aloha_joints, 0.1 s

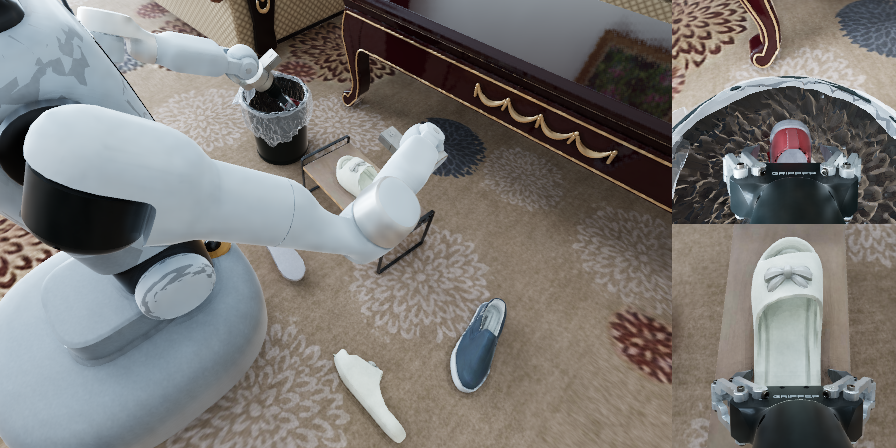R joints -1 72 -39 45 -4 -17 -64, 580 -119 162, 2 28 -96, 100 -5 0, 101. L joints 15 -43 33 -56 -66 30 -2, 657 390 153, 55 -5 -84, -15 -99 -4, 86. Camera 11 -527 1003, 39 42 -82, 74 -68 1
[0.256, -0.746, 0.574, -0.971, -1.154, 0.529, -0.030, 0.85, -0.013, 1.252, -0.673, 0.781, -0.077, -0.289, -1.112, 1.00]

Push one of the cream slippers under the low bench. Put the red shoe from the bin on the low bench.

[0.249, -0.753, 0.578, -0.959, -1.149, 0.534, -0.026, 0.45, -0.019, 1.253, -0.672, 0.784, -0.078, -0.291, -1.108, 0.60]
